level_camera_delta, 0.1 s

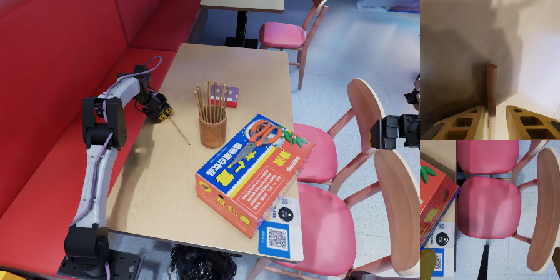R 409 405 336, 8 88 47, 99 -1 -14, 94. L -180 708 745, 47 85 25, 71 -53 47, 18. Camera 725, 0 76 65, 100 0 0

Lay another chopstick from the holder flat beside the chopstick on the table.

L498505491495499502501
